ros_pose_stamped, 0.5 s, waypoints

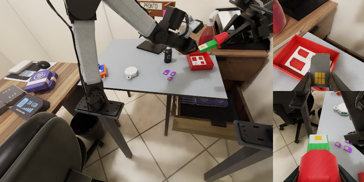R 208 -129 217, -20 81 -55, 98 22 -3, 40. L 338 -61 118, 51 -69 -51, -79 -61 3, 23. Camera -241 4 438, 62 29 -73, 28 -95 -14
right_pose: {position: {x: 0.2075, y: -0.1292, z: 0.2175}, orientation: {x: -0.556, y: -0.682, z: -0.286, w: 0.378}}
right_gripper: {position: 0.0399}
left_pose: {position: {x: 0.3376, y: -0.0613, z: 0.1182}, orientation: {x: 0.783, y: -0.378, z: 0.436, w: 0.232}}
left_gripper: {position: 0.0235}

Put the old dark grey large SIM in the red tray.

right_pose: {position: {x: 0.2075, y: -0.1292, z: 0.2174}, orientation: {x: -0.556, y: -0.683, z: -0.286, w: 0.378}}
right_gripper: {position: 0.0333}
left_pose: {position: {x: 0.3618, y: -0.1012, z: 0.0696}, orientation: {x: 0.829, y: -0.329, z: 0.418, w: 0.173}}
left_gripper: {position: 0.0161}
